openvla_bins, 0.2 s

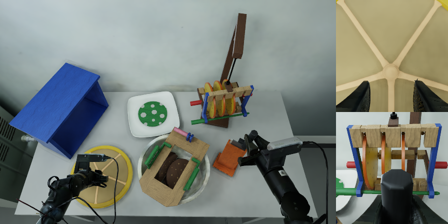R 256 80 693, -21 -68 71, 97 -20 10, 20. L -280 240 862, 4 10 99, 100 3 -4, 35. Camera 944, -2 -51 -86

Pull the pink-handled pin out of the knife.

128 128 127 128 128 128 0 128 128 128 128 128 128 91
